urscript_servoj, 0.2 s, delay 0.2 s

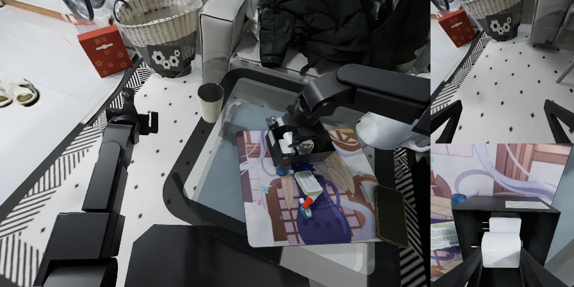R joints -61 40 86 -81 -45 53 61, 526 -214 92, -1 -1 -100, 98 18 -1, 41. L joints 6 -8 1 86 0 0 -36, 611 279 72, 83 11 -54, 3 -99 -15, 99. Torso joints 200. Base. Camera 216 23 581, 50 0 -87, 2 -100 2
servoj([-1.0665, 0.6901, 1.5068, -1.4054, -0.7940, 0.9303, 1.0592]) # right
rq_move(150) # right
servoj([0.1110, -0.1456, 0.0198, 1.4990, -0.0077, -0.0073, -0.6199]) # left
rq_move(2) # left
set_torso([0.200])
set_base([0.000, 0.000, 0.0000])

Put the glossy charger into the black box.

servoj([-1.0341, 0.6688, 1.5060, -1.3603, -0.7256, 0.9303, 1.0021]) # right
rq_move(180) # right
set_base([0.000, 0.000, -0.0005])
